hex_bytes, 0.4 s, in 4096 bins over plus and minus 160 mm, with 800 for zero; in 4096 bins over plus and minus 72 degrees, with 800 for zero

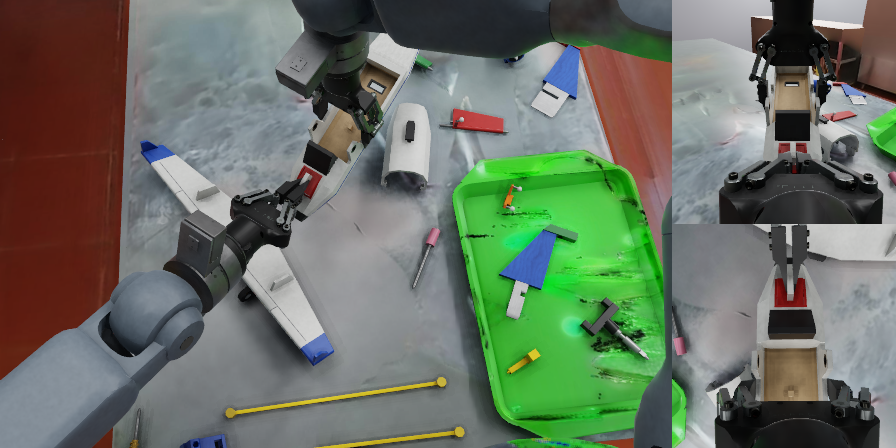R 14 782 497, 6 100 2, -82 4 57, 72. L -46 778 410, 51 40 76, 84 -2 -55, 6. Camera 900, 0 91 41, 100 0 0

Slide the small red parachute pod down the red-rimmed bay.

80B800801800800800B2C7B97EB8077E38647DCFFF
